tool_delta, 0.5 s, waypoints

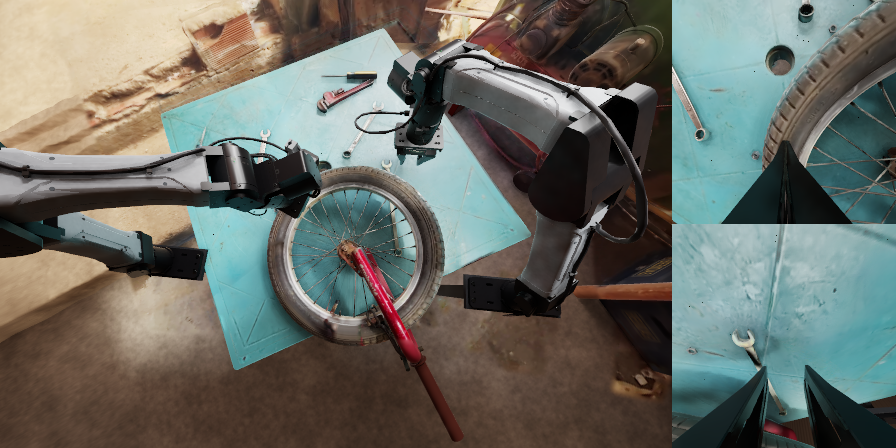R 159 574 303, 0 99 -14, 99 -1 -11, 38. L -117 547 205, 15 94 32, 87 3 -50, 0. Camera 632, -4 97 24, 100 5 0

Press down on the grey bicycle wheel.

R512446507500499500515 L494504505498497501500
